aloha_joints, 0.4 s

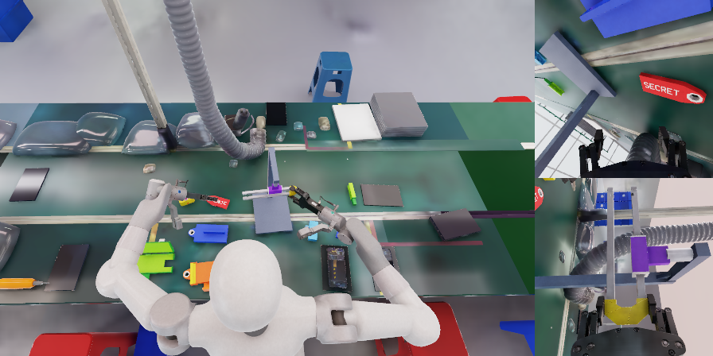R joints 1 68 -12 -113 -24 -24 0, 466 -157 267, 65 76 -1, 1 1 100, 54. L joints -62 48 57 -69 113 -65 40, 533 200 127, 23 -69 -69, 48 69 -53, 70. Camera -97 -16 1244, 55 -3 -84, -4 -100 2
[-1.086, 0.835, 0.989, -1.209, 1.971, -1.130, 0.694, 1.00, 0.014, 1.187, -0.210, -1.972, -0.412, -0.419, -0.009, 0.76]

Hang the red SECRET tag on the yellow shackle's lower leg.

[-1.459, 0.615, 1.546, -0.894, 2.407, -0.749, 1.243, 1.00, 0.014, 1.187, -0.210, -1.972, -0.412, -0.419, -0.009, 0.18]
